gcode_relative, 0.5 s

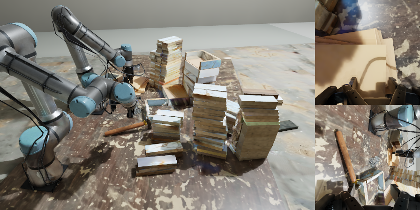R 351 -3 224, -10 76 -64, -8 64 77, 77. L 180 591 49, 0 5 -100, -13 -99 -5, 72. Camera 613 -978 819, -12 85 -51, 99 14 0

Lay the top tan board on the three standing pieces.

T1 G91 G1 X0.0 Y0.0 Z0.0 A0.0 B0.0 C0.0 S76.0
T2 G91 G1 X1.1 Y8.1 Z-0.1 A0.0 B0.0 C0.0 S73.0
